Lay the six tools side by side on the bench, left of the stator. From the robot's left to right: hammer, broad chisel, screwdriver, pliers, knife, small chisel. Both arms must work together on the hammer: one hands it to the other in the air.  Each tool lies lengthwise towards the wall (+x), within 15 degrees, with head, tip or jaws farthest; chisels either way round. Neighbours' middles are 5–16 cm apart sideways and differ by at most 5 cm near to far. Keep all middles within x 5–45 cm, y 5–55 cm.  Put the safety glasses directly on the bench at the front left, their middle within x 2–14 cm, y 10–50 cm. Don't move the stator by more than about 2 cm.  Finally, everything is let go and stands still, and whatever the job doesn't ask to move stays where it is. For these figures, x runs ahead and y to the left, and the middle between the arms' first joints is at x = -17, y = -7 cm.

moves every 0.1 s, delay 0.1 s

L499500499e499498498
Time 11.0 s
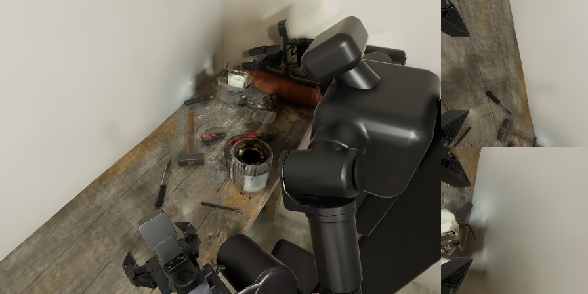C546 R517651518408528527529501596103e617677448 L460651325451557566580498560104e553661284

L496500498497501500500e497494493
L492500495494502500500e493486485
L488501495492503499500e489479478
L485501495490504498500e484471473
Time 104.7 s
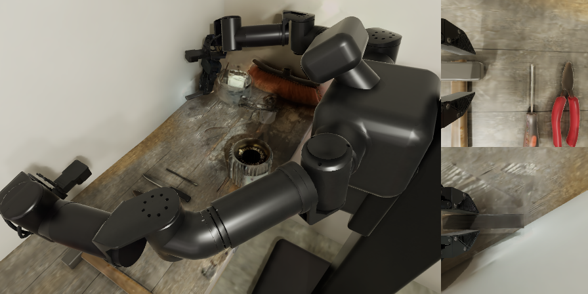C546 R478696526474597499451488586027e570615494 L403689345509599515585500447059e477614310

R498497500
R498497500
R499498500
hold
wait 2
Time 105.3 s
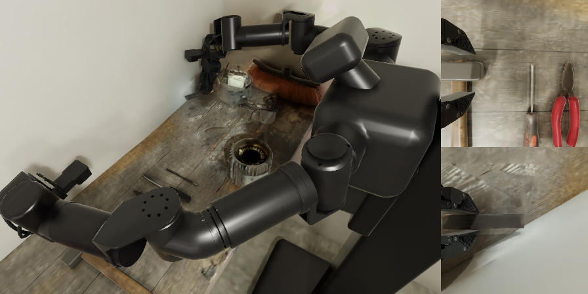C546 R478696525474597499451487586027e569615494 L403689345509599515585500447059e477614310

hold
R498499495501499499490e497500498
R491500478503494497490e492502495
R480498453505487496490e486504491
R472496430507482496490e481506487
R468492416509480498490e478508483
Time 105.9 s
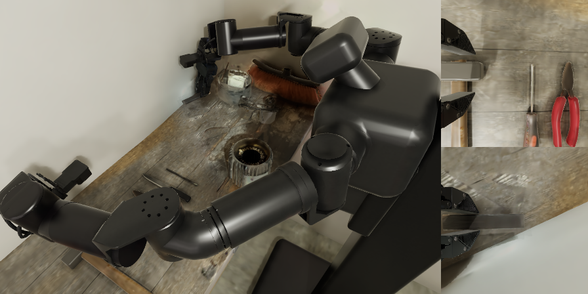C546 R474694515478598504441484579027e566616492 L403689345509599515585500447059e477614310

R466484406509479501490e477509481
R467476399509479504490e477510478
R471470399508480508490e478509478
R477467402506482510490e481509479
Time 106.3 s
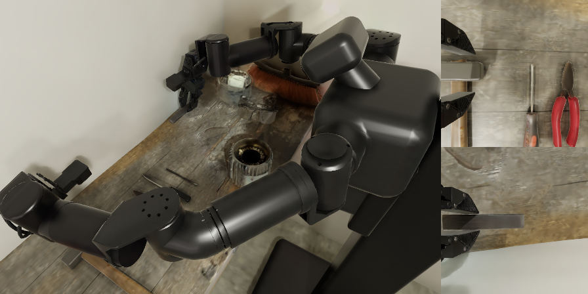C546 R461686479473596512423471557027e557619484 L403689345509599515585500447059e477614310

R485467415503486510490e484508481
R492473432501489509490e488506485
R497483458500493506490e493504491
R499494482500497502490e497502496
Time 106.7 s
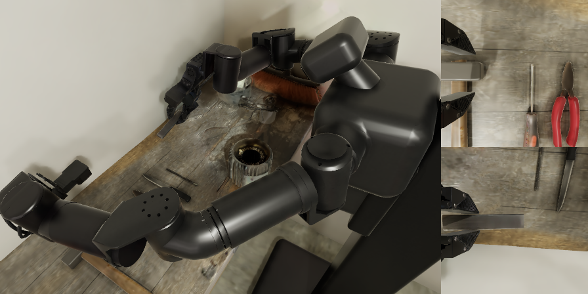C546 R456673449459590510419458541027e551621477 L403689345509599515585500447059e477614310

R500500496
hold
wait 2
L500500507502501501500e500500500
L503501526507503502500e501502498
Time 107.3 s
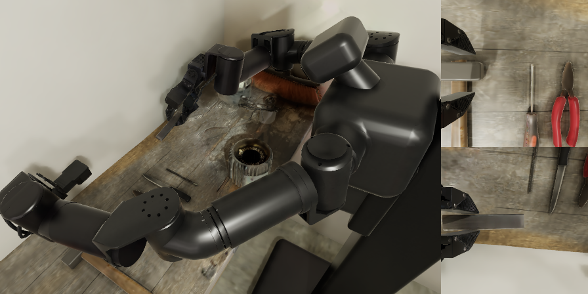C546 R455672447457590510419457540027e551621477 L403689345509598515585500447059e477614310

L508501551513506503500e502503495
L517501573519507503500e503505493
L529497588524508503500e505506490
L543491593526507501500e506507487
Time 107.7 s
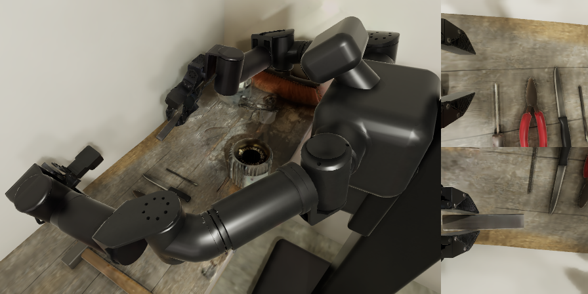C546 R456672447458590510419457540027e551622477 L406687370505593537580518443059e478615308

L555483592527506498500e506507487
L563476586527505496500e506506487
L566472574525503494500e506505488
L564472559522501492500e506505489
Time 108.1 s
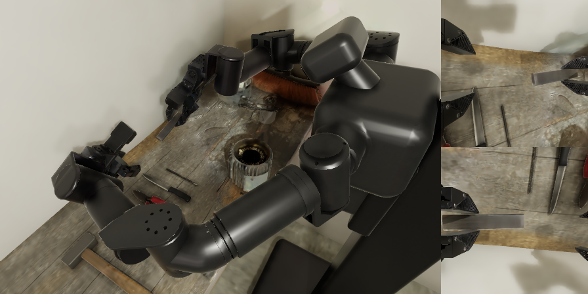C546 R456672447458590510419457540027e551622477 L427678409510571570577539450059e480617304

L557474544518501491500e505504491
L544481529512500492500e504503493
L527490516507500495500e503502495
L512498505e502501497
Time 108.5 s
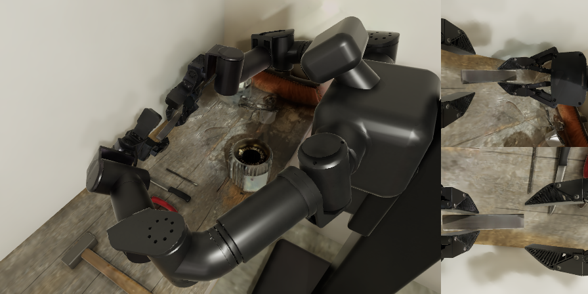C546 R456672447458590510419457540027e551622477 L447667426516551585581542459059e481619301

L502501499
L500502498
L501502498
L501503498
L501503498
L500502499
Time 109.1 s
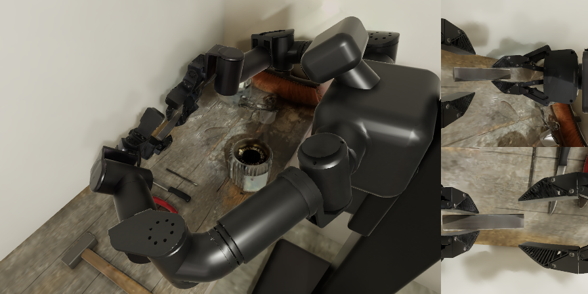C546 R456672447458590510419457540027e551622477 L448666427517549585581542460059e482619300

hold
hold
L501502504500500500495
L502504508500500500495
L503505509499500500495
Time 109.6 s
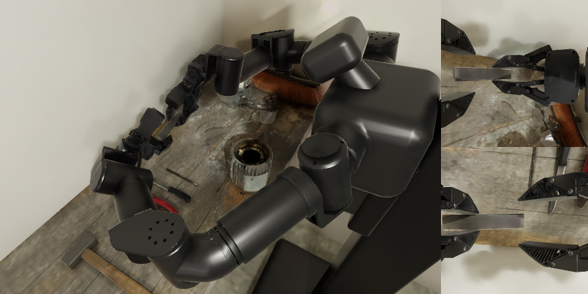C546 R456672447458590510419457540027e551622477 L448667428517549586581542460058e481619301

L502505508
L502503508
L501503508
L501503506
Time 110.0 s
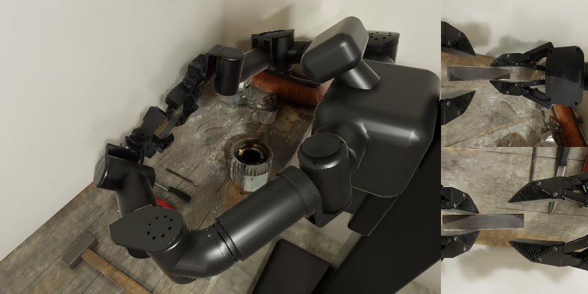C546 R456672447458590510419457540027e551622477 L449669431517550585581542460054e481620303

L501504505
L501504505
L501504505
L501503505
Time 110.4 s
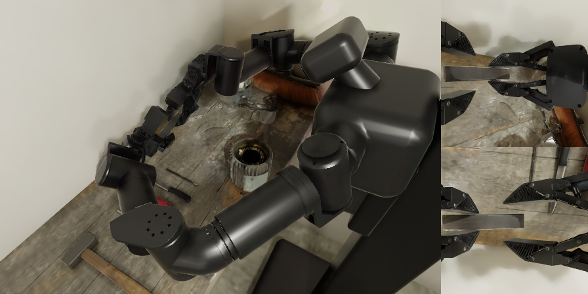C546 R456672447458590510419457540027e551622477 L450670433517550585581542460054e480620304

L501503504
L500503504
L500503503
L500502503
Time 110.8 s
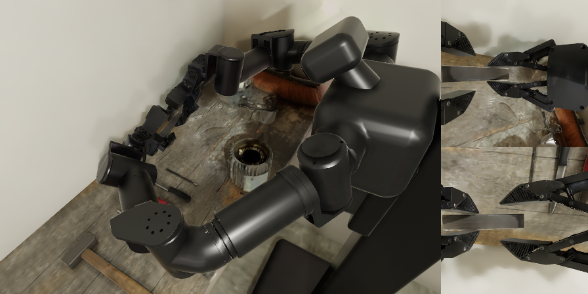C546 R456672447458590510419457540027e551622477 L450670434517550585581542460054e480621306

L500502503
L500502503
L501503503
L501503503
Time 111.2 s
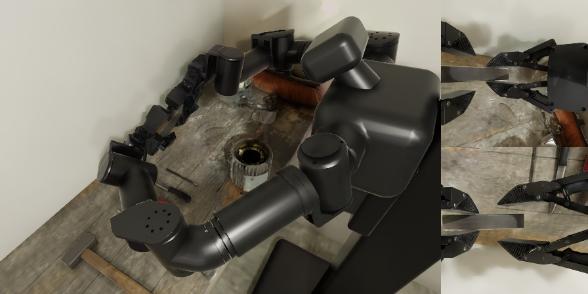C546 R456672447458590510419457540027e551622477 L450671435517549585581542460054e479621306

L501503503
L500502503
L500502502
L500502502
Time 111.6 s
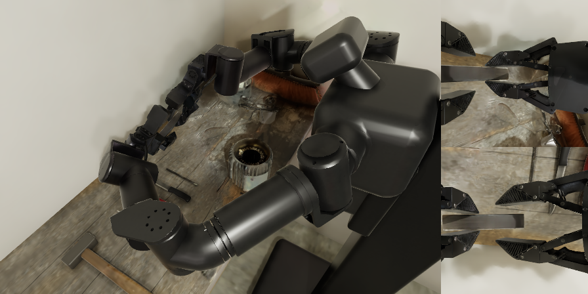C546 R456672447458590510419457540027e551622477 L450671436517550585581542460054e479621307

L500503503
L500503503
L500502502
L500501501500500500460
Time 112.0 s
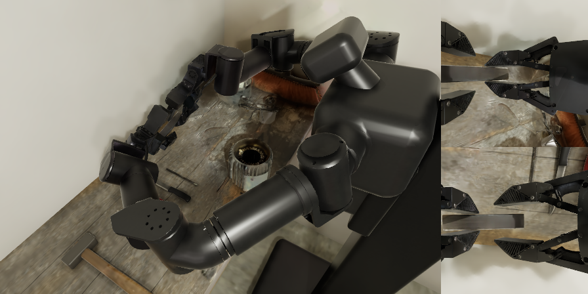C546 R456672447458590510419457540027e551622477 L450672436517550585581542460054e479622308

L500501501500500500460
L500500501500500500460
L500500501500500501473
L500500501500500501474
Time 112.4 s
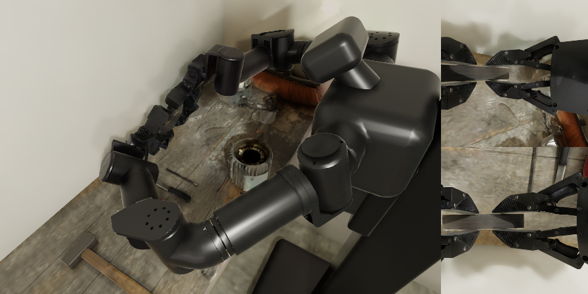C546 R455672447457590510419457540027e551622477 L450672437517550585581542460027e479622308

L500500501500500500474
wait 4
R500500499499500500526
R500500499499500500526
R500500500500500500523
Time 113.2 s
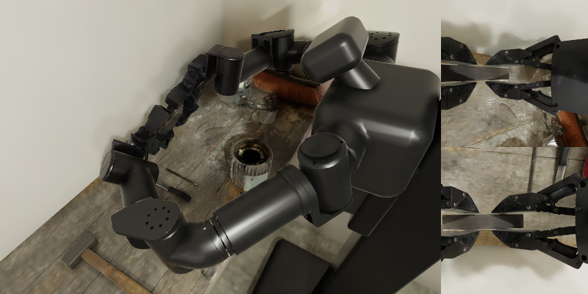C546 R455672446457590509419458540035e551622477 L450673437517550585581542459027e479622308

R500501502500501500510 L500498500
R500501502 L500498500
R500500502 L500498500
L500498500
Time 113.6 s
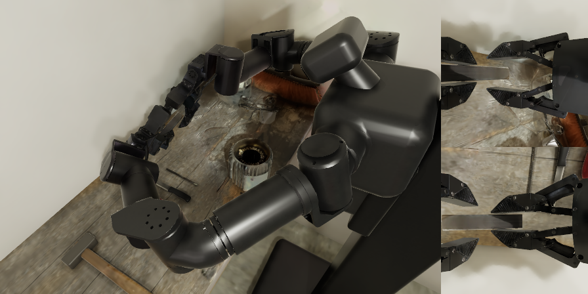C546 R456672446458590509419458540052e551622477 L451673437517550585581542459027e479622308

L500498500
R502495501
R504491500
R504487499
R504487499
R505487499
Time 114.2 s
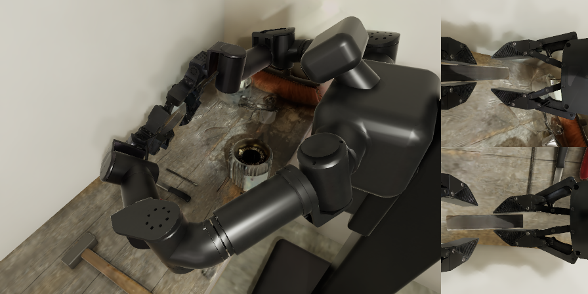C546 R457669446458590509419458541052e551620477 L451673437517550585581542459027e479622308

R506487499
R505487499
R505488499
R505488499501500500508
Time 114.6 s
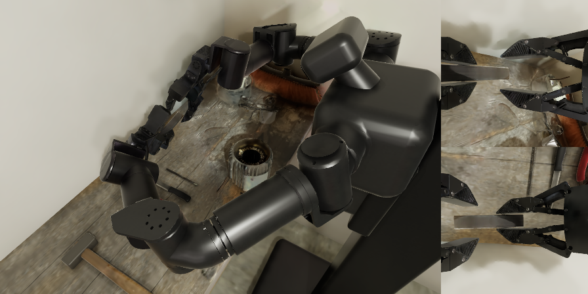C546 R459665446457590509419458541052e551617479 L451672437517550585581542459027e479622308

R506488499501500500508
R503492499500499500506
R501497500
hold
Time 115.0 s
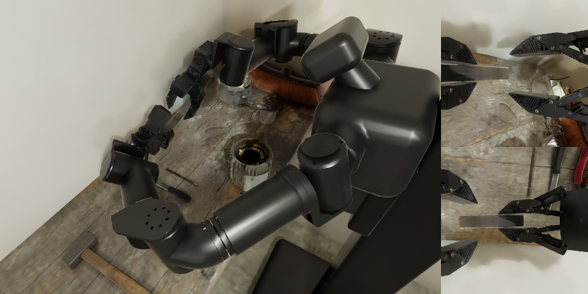C546 R461661445457590509419457540059e551615479 L451672437517550585581542459027e479622308

hold
hold
L496500496500498500490e501499496
L487499486501493498490e504495487
L475501471501485496490e509490474
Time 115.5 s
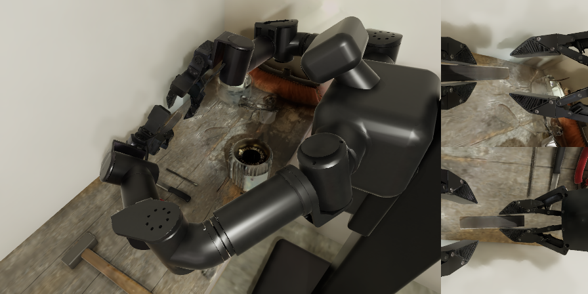C546 R461661445457590509419457540059e552615479 L450672436515549586583542462027e480621306

L465505453500478494490e515485462
L459508436500472492490e523482453
L456511420500467491490e531480448
L459515405500463489490e540481445
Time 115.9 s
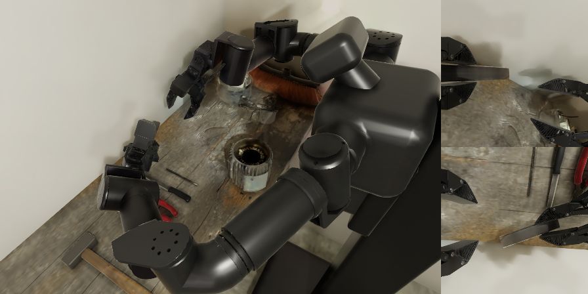C546 R461661445457590509419458540059e552615479 L435672417489546588594533494027e487616291

L467520395499460487490e548483447
L480526389499459486490e554485451
L498532389498460485490e558489457
L512533397499462485490e560494464
